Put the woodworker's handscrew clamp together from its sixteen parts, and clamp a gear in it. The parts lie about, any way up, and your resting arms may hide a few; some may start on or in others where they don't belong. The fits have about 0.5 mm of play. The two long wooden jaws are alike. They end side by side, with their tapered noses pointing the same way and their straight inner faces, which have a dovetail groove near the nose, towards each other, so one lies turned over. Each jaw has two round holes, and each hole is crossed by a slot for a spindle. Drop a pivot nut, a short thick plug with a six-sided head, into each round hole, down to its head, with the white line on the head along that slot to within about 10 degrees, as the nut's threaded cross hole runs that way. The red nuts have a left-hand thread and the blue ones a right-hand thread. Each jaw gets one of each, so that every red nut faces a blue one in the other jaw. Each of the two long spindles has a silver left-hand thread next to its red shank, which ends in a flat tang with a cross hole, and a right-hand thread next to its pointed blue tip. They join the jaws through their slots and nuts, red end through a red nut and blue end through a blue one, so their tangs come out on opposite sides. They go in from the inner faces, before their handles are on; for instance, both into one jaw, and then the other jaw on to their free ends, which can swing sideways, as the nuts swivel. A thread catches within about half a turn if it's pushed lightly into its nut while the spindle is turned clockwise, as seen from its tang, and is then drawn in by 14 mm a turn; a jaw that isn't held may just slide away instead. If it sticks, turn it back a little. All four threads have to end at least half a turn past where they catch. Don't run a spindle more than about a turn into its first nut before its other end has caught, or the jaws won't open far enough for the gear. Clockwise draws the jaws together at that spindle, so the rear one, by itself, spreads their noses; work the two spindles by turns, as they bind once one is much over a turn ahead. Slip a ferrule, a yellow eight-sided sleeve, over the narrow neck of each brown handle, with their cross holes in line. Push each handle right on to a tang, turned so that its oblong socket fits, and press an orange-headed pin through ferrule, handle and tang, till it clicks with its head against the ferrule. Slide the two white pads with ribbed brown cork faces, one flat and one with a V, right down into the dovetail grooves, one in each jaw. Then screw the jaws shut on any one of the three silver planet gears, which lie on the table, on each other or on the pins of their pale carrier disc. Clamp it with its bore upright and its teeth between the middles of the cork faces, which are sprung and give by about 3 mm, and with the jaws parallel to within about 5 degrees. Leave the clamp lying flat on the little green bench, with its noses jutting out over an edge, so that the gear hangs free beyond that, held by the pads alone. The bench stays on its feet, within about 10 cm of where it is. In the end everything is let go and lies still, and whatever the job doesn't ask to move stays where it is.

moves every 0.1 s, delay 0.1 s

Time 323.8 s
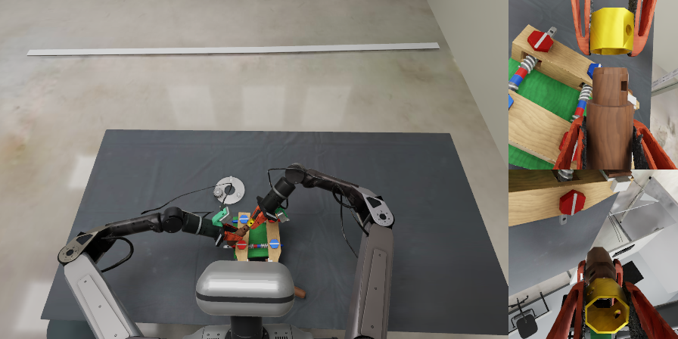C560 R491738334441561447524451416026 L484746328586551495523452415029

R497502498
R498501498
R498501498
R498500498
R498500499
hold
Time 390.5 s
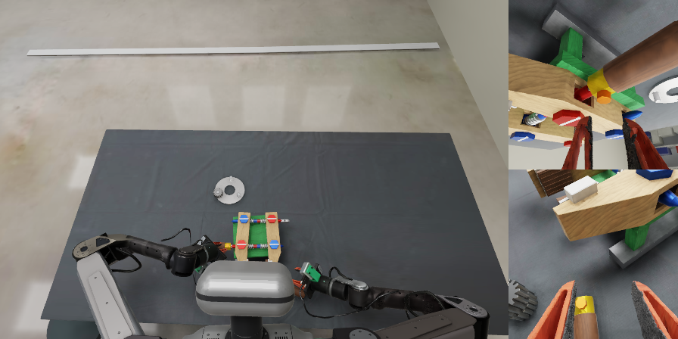C560 R530773299424553536550513586040 L468761323535584541428495569021

R499511490503497501500
R498510490502496501500
R498509491502496501500
R497507493502497501500
R497507493502497501500
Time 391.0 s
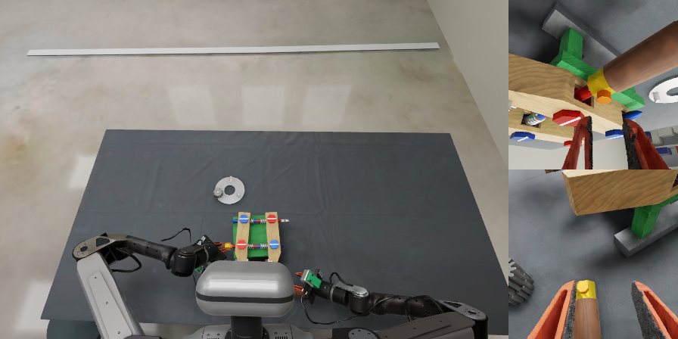C560 R531779295423552536547507588040 L468761323535584541428495569021

R497506493502497501500
R496505494
R495504494501498502500
R495503495501497502500
R495503494501497501500
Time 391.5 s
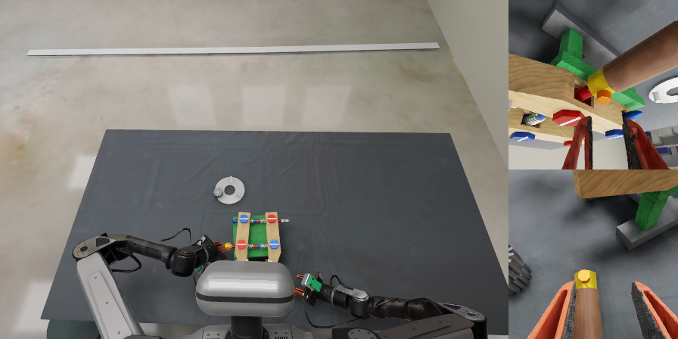C560 R532782294423552537545504589040 L468761323535584541428495569021

R495503495
R495503495501498502500
R495502496501498502500
R495502496501498502500
R495501496501498502500
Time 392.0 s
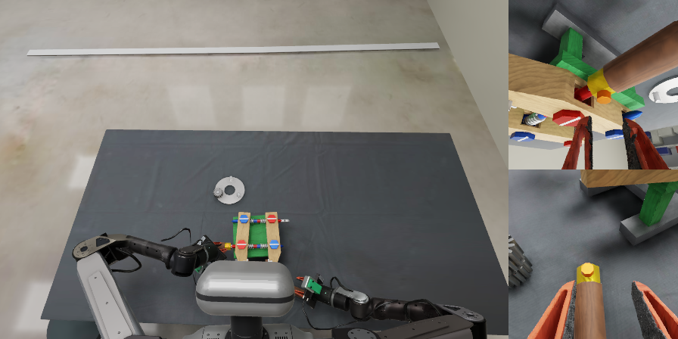C560 R532784292423552537544502590040 L468761323535584541428495569021

R495501496
R495501496500497501500
R495501496501497501500
R495500497
R495501497
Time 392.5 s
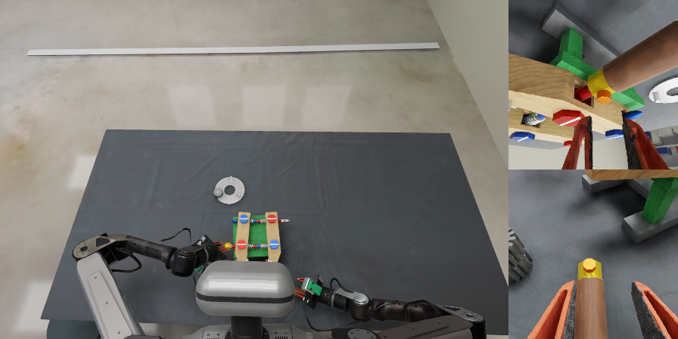C560 R532785292423552536543500590040 L468761323535584541428495569021

R495501497
R494501496501498502500
R494500496501498502500
R494501496500498502500
R495501496500498502500
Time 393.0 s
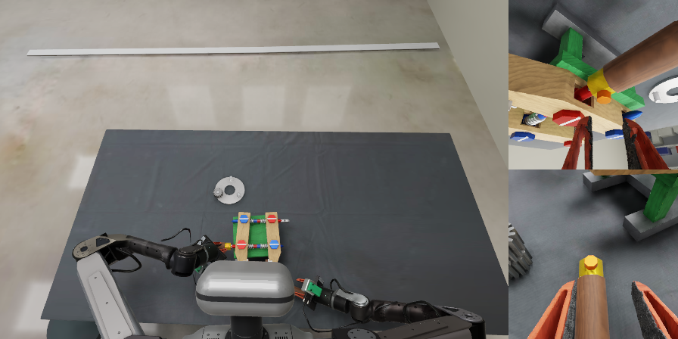C560 R533786291422551537542499591040 L468761323535584541428495569021

R495500497
R494499497
R494498498
R494498498
R495498498
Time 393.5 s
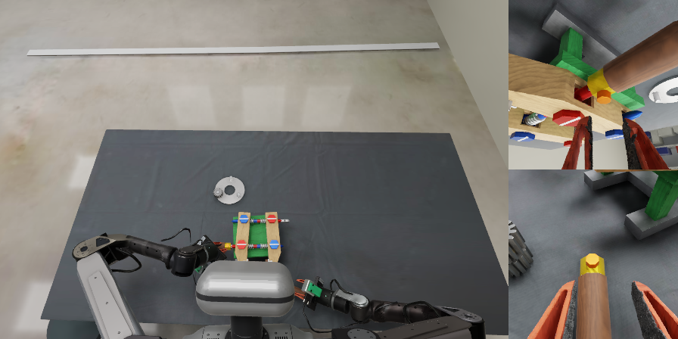C560 R532787291422551536542499591040 L468761323535584541428495569021

R496499498
R498500499
hold
hold
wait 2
R495503501500500500489
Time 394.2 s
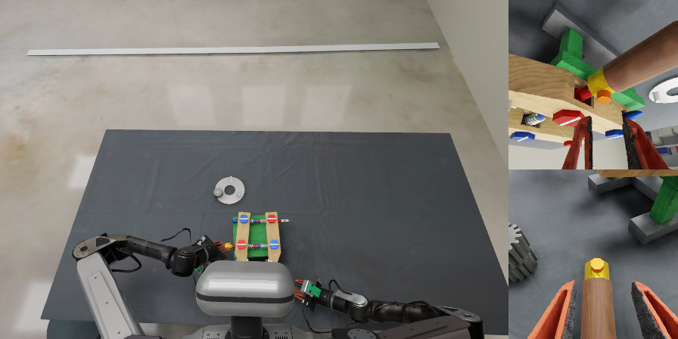C560 R531786290421550535541500591040 L468761323535584541428495569021

R490507503500500500489
R489507503500500500495
R488506504
R488507504
R488506504
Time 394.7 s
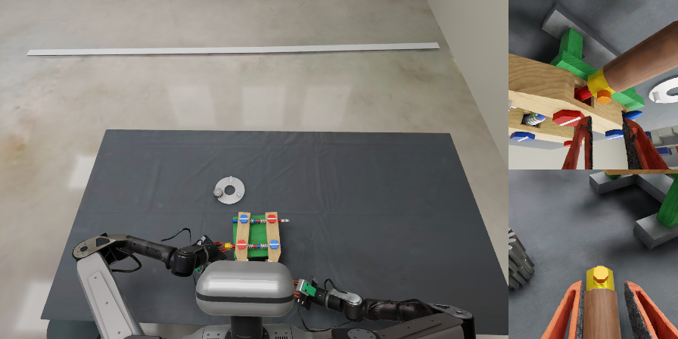C560 R527789291421550535540500591029 L468761323535584541428495569021

R488506505
R488506505
R492504504
R494502503
R495503503
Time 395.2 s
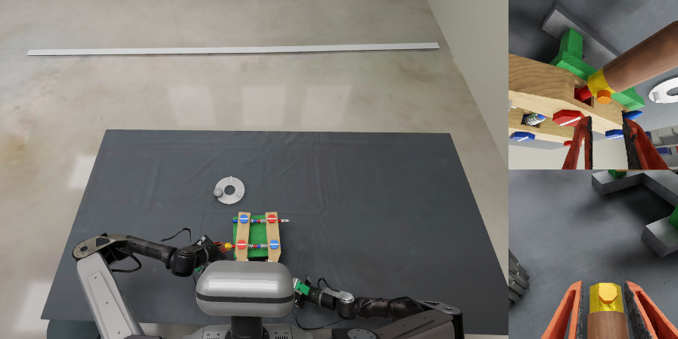C560 R522792293420550535540501592029 L468761323535584541428495569021

R497502503
R499501502
R501500502500500500471
R501500502500500500471
R501500502500500500486
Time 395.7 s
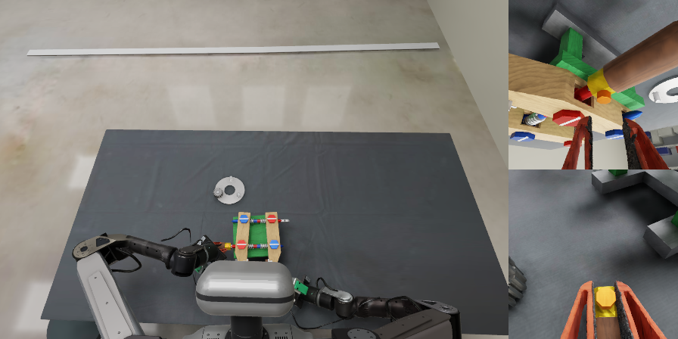C560 R521792293421550535540501591014 L468761323535584541428495569021

R501500502500500500489
R500500502500500499489
R500500501500500499488
R500495500
R500491500
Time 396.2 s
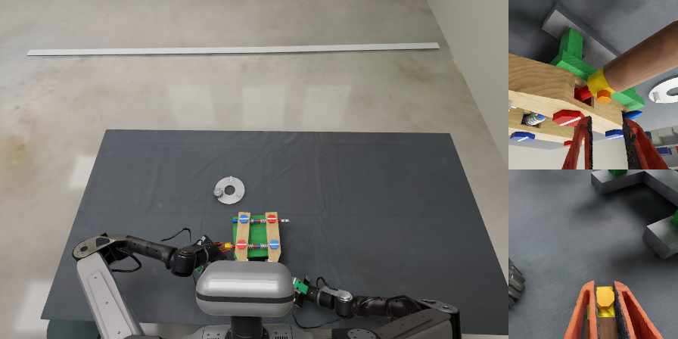C560 R522792293421550534540501592012 L468761323535584541428495569021

R500489500
R501489500
R502488500
R502485500
R502489500
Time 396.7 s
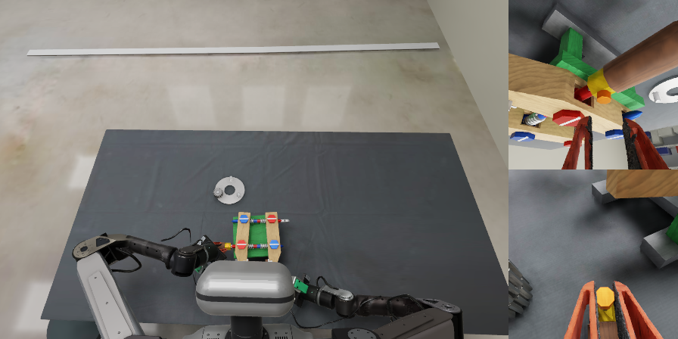C560 R521788293420550534540501592012 L468761323535584541428495569021

R503489500
R503487500
R502490500
R502496501
R502500500
